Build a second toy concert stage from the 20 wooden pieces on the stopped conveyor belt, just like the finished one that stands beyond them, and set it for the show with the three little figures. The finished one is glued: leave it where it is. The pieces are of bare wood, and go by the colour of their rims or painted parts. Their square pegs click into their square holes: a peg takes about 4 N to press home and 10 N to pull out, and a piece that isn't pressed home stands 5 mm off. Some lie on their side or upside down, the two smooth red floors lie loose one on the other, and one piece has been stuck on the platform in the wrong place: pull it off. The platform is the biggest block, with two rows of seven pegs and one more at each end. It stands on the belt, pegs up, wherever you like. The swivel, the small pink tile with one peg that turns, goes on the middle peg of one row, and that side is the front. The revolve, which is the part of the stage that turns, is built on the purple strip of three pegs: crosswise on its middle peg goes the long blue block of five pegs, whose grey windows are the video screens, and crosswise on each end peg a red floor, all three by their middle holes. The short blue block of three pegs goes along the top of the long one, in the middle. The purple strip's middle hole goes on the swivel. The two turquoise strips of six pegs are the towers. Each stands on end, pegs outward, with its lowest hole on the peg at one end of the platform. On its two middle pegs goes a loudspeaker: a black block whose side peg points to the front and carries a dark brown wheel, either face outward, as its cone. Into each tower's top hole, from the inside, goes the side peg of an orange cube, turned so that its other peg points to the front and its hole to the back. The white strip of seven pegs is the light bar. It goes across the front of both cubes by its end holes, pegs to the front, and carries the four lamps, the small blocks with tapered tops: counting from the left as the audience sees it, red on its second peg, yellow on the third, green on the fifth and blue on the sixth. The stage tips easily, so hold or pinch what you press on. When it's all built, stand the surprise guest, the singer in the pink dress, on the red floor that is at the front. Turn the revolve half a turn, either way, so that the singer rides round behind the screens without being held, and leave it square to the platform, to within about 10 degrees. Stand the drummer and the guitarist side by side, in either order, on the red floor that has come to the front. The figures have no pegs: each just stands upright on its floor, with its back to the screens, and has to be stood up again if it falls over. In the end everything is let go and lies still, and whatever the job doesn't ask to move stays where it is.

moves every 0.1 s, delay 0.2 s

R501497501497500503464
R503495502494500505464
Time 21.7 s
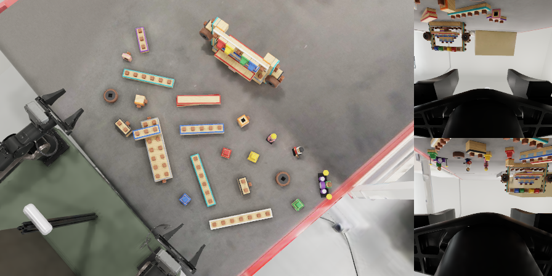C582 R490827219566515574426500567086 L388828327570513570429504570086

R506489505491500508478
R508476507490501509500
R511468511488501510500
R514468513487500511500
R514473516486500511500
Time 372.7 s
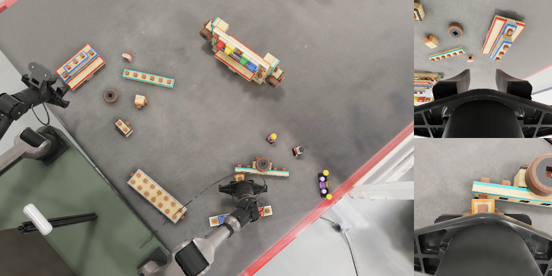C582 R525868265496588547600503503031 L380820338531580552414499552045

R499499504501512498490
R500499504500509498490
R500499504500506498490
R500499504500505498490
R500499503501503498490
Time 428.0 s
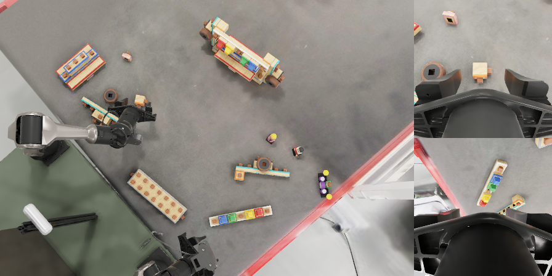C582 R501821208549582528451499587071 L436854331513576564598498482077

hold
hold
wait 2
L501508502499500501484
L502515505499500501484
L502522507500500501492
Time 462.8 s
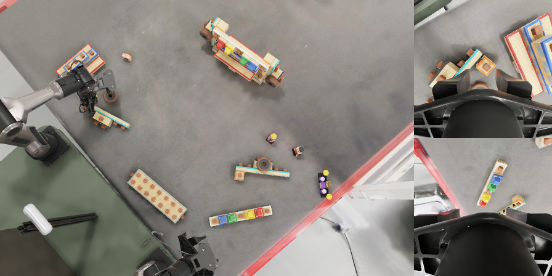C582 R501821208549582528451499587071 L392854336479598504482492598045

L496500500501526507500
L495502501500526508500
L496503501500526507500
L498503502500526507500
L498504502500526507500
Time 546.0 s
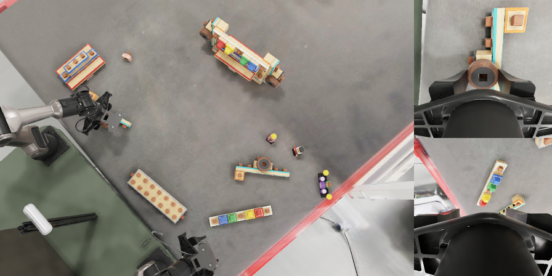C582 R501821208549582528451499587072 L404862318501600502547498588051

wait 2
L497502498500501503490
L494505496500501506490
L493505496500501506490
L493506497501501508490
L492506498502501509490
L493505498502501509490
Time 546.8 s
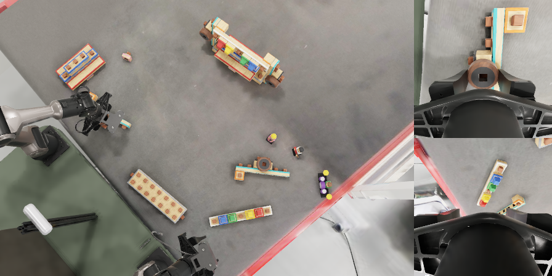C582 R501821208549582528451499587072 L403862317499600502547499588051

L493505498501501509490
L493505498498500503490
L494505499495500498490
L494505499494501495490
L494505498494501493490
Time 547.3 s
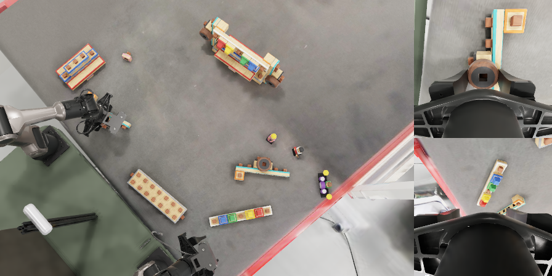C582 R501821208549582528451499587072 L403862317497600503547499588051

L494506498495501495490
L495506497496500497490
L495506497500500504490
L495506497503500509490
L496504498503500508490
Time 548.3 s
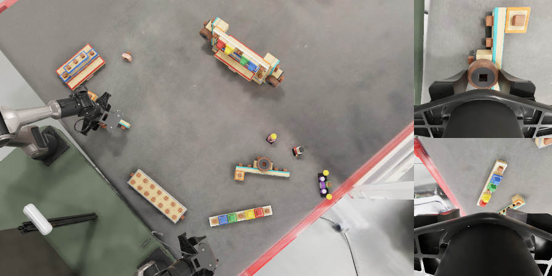C582 R501821208549582528451499587072 L403861317502600501548498588051

hold
hold
hold
hold
hold
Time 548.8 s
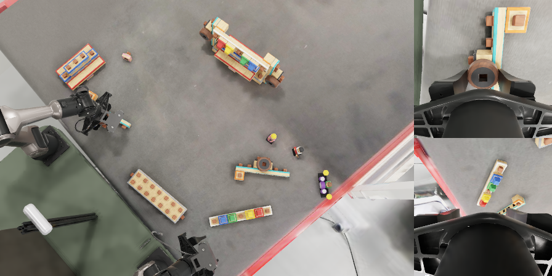C582 R501821208549582528451499587072 L404861318501600502548498588051

hold
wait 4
R499503501501502504509 L500499500500500500515
R498505502501505507509 L500498500500500500515
R495510506502508512505 L501499500500500500510
R494513508503512516500
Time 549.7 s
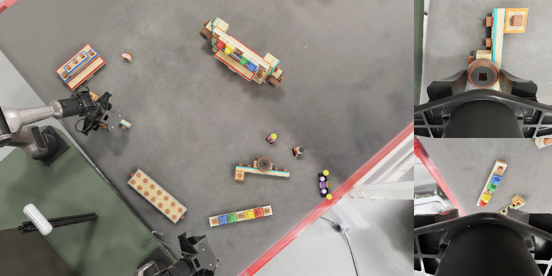C582 R501821208547583528452498588080 L403861318500600502548499588064

R491517510502514518500 L501491500
R489518510502515519500 L501484500
R485519511502516520500 L500470501
R483520512502516520500 L499460501501498499500
R486514508501511515500 L499469501
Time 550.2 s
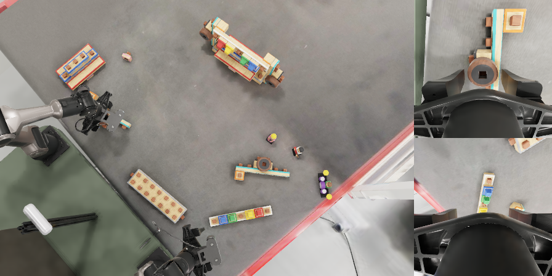C582 R498828213532591525470485594080 L404858318499600501548499588065

R483514509501511515500 L497472505501492495500
R480516511500512517500 L497472508502485492500
R474519514500515520500 L497470512503480489500
R471521515500516522500 L497471513503478488500
R469521517500516522500 L496474513502478488500
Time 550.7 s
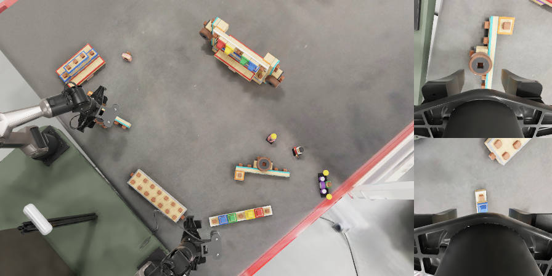C582 R492834219516596524491478597080 L403845320504600505537494593065

R467521517500516523500 L496475513502478487500
R465521517499516523500 L496475513502478487500
R463521518499516523500 L496475513503478487500
R462521518499516522500 L496476514503477487500
R461521518499516522500 L496477515503477486500
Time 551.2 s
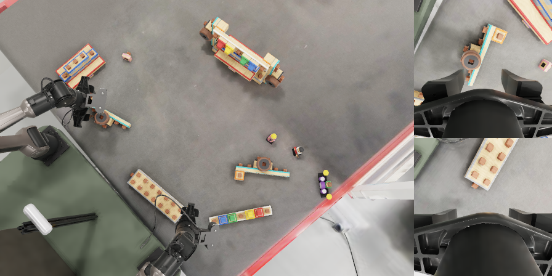C582 R481842229495597524519478596080 L399836325515598511507488599065

R460521518498516523500 L495478515504478486500
R459520519498516523500 L495479514504478486500
R462517516498514521500 L495480514504478486500
R464515513498513519500 L494482515504478486500
R473509504497508513500 L492483516505478486500
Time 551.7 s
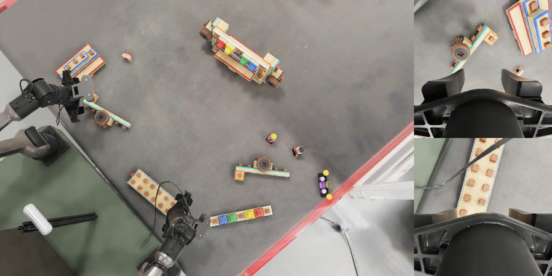C582 R468849240477593528543485589080 L395829329523595521474486595065

R481504498497504509500 L492484516505478485500
R486501493497501507500 L491486516505478485500
R487500492497500506500 L490487516506478486500
R488500491497500506500 L490488516506478486500
R488500491498500506500 L490488516507478486500
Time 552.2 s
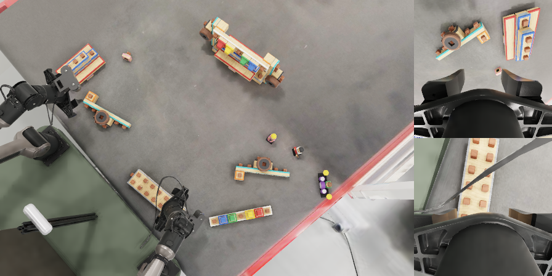C582 R464852243472592529550488586080 L389823332528591532444489582065

R490500493498500505500 L494491515506485490500
R492499494498500503500 L495491514506487490500
R496498496 L496492514506488491500
R498498497 L496492513507487491500
R499499498 L498492513506490492500
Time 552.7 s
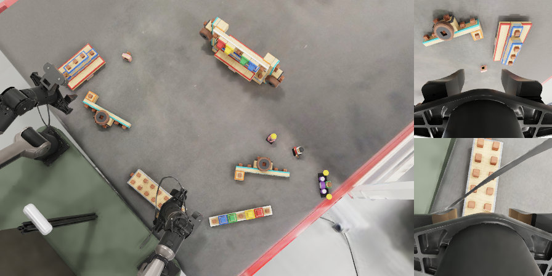C582 R462852241469591528552492585080 L384822334529587541426493567065

L498493513506491492500
L498493513506491492500
L498494513507490492500
L499494512507491492500
L501494512506494494500
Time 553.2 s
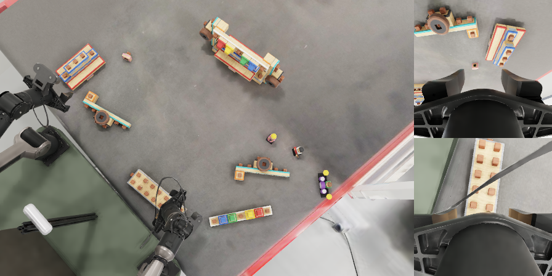C582 R462851241469591528552492585080 L380821334528584547416497555065

L504493512506497495500
L505493512506499496500
L506493512506500496500
L506493512506500497500
L507493512506500497500
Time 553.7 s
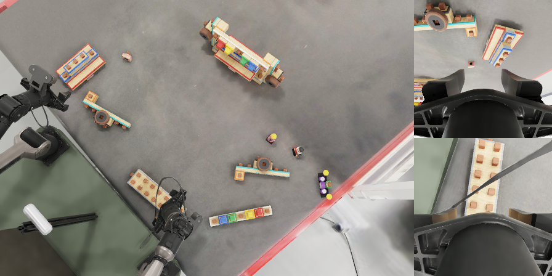C582 R462852241469591528552492585080 L379821335527583548414499551065

L506494510505500497500
L504496507503500498500
L502498504
L501499502
hold
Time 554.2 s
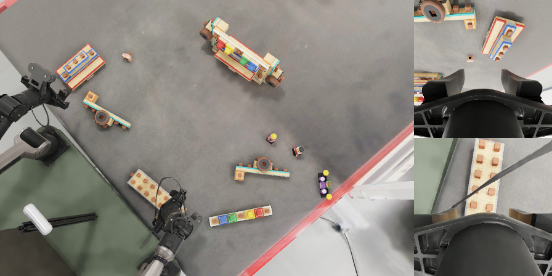C582 R462852241469591528552492585080 L380820337530580552414499551065

hold
hold
hold
R495500505500502503500
R491501510500505506500
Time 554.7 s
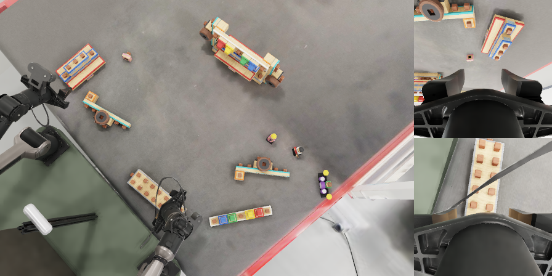C582 R462852241469591528552492585080 L380819337530579553414498551065

R484509516500508510500
R479517521499511513500
R482524520499510510500
R487526516500508506500
R491524512500505504500
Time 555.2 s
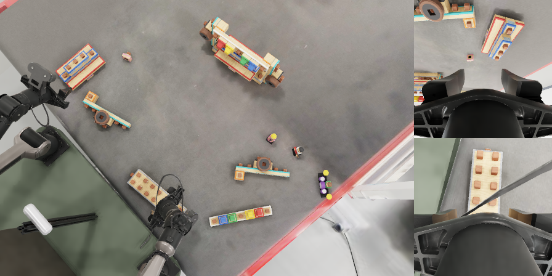C582 R456855245462588529559499580080 L380819337530579553414498551065

R495516508500503502500
R497513506
R497513505
R496513504
R497512504
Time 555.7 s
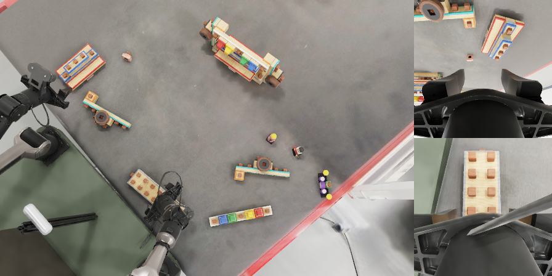C582 R453862248461587531563501578080 L380819337530579553414498551065

R498508503
R498508503
R497508502
R497510502
R497508502
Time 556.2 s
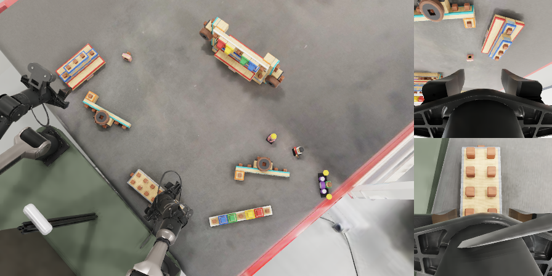C582 R452866249461587531563501578080 L380819337530579553414498551065

R498505502
R499503502
R499502501
R499502501
R499502501
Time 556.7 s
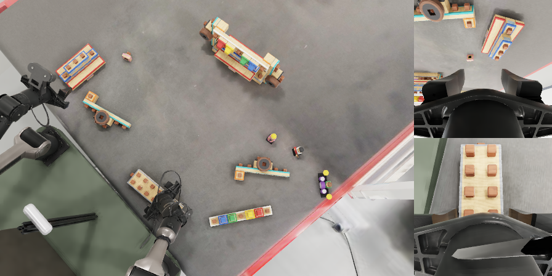C582 R452868249461587531563501578080 L380819337530579553414498551065

hold
hold
hold
hold
R499500500500500500469
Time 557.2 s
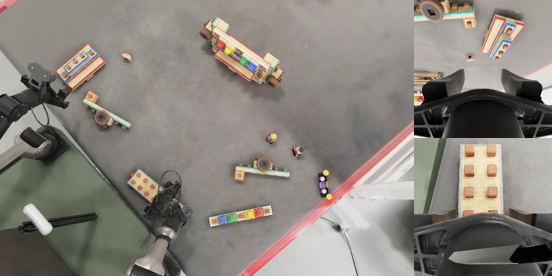C582 R452868249461587531563501578080 L380819337530579553414498551065

R499500499500500500469
R500500499500500500483
R500500500500500500487
R500500500500500500487
R501500500500500500487
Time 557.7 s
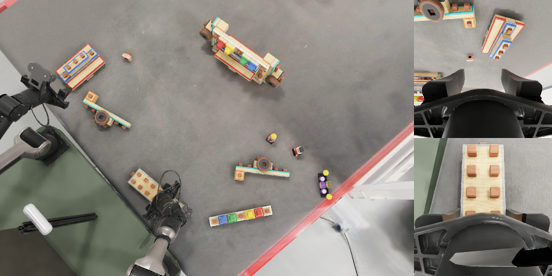C582 R452868249460587531563501578063 L380819337530579553414498551065

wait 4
R500492501
R500485501
R502476507501500500490
R504467514
R508466527503501500490
R511469535503502500490
R511474536503502500490
R512479537502503501490
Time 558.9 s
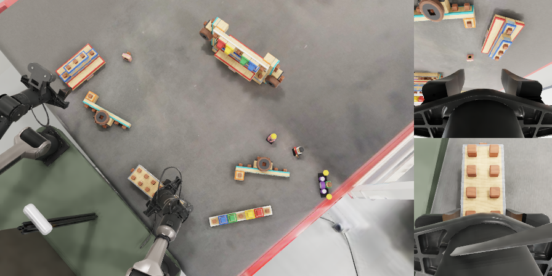C582 R454860256461586531563501578063 L380819337530579553414498551065

R512480539501503501490
R513479540501503500490
R513479542502503500490
R513480543503503499490
R512480542503503499490
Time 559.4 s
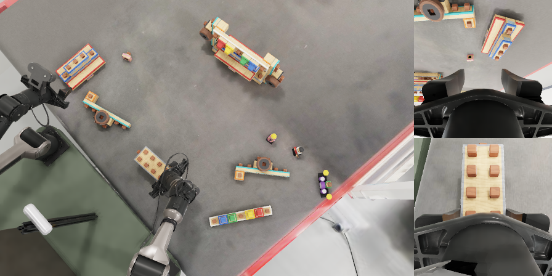C582 R459855271461586532566502575063 L380819337530579553414498551065

R513482543503503499490
R513484544503504499490
R513484543504504499490
R512486543504504499490
R512487542504504499490
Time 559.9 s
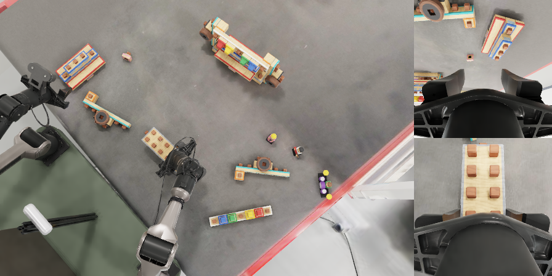C582 R465856287462587532568503573063 L380819337530579553414498551065

R511487539505504499490
R507482527505503498490
R505482522506502498490
R504482521506502498490
R504482522507502498490
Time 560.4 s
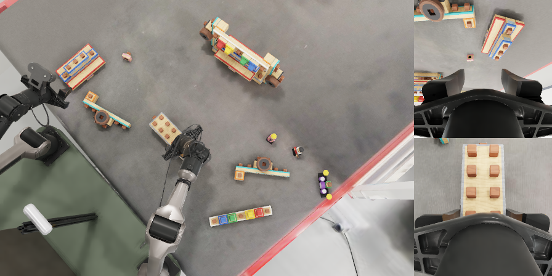C582 R469861299463587531571505570063 L380819337530579553414498551065

R503481520507502498490
R502476516507502498490
R502475514507502498490
R502476513508502498490
R501477512508501498490
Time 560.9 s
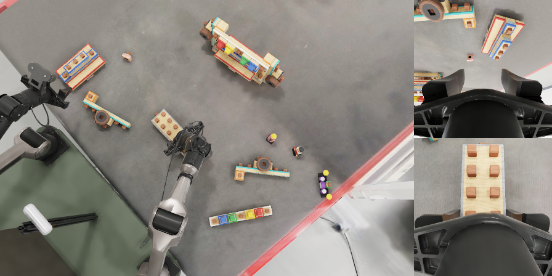C582 R469865302462588530571507570063 L380819337530579553414498551065

R502478513508501497490
R501479513508501498490
R501478512508501498490
R501477512508502498490
R501477511507502498490
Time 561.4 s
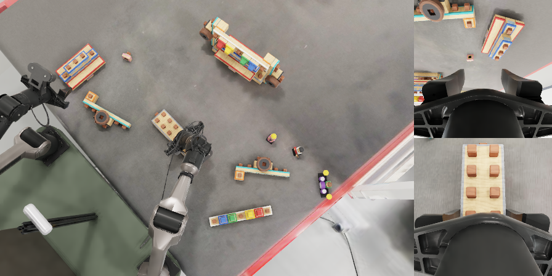C582 R469867302462588530571507570063 L380819337530579553414498551065

R501477510507502498490
R500477510507502498490
R501477510507502498490
R500478509506502498490
R500480507505501499490
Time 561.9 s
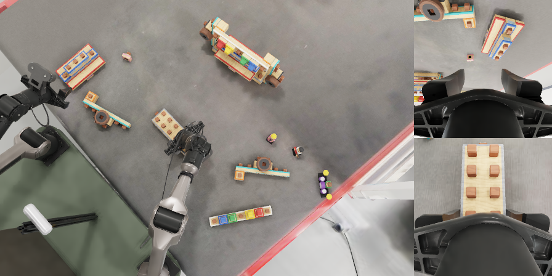C582 R469866303463587532572505570063 L380819337530579553414498551065

R500484505504501499490
R501490503
R501495502
R500498502
hold
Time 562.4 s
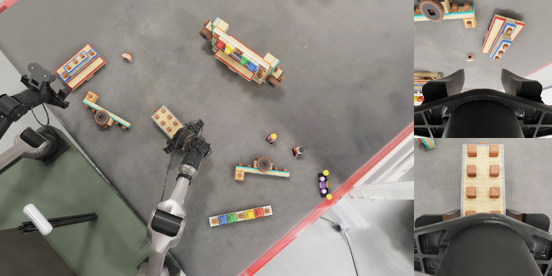C582 R469862305464586535572501569063 L380819337530579553414498551065

hold
R500503501
R500507500
R501510500
R502512499
R502511498
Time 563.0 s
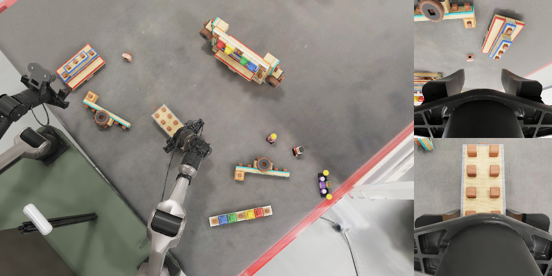C582 R470862305465586537573500568063 L380819337530579553414498551065

R501513498
R502516497
R502515497
R501514497
R501514497
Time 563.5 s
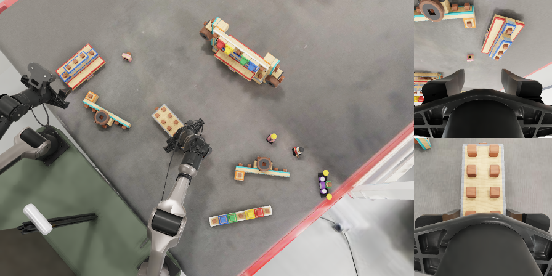C582 R470864306465586537573500569063 L380819337530579553414498551065

R501512497
R501511497
R501509496
R501509496
R501509496
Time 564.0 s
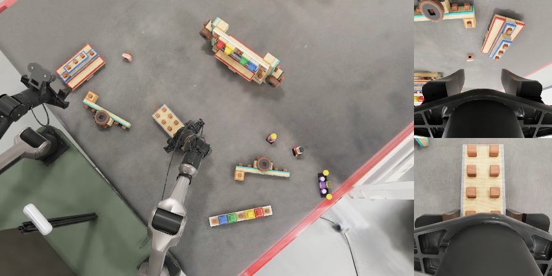C582 R470865306465586537573500569063 L380819337530579553414498551065

R501508497
R501507497
R501505498
R502502499
hold
hold
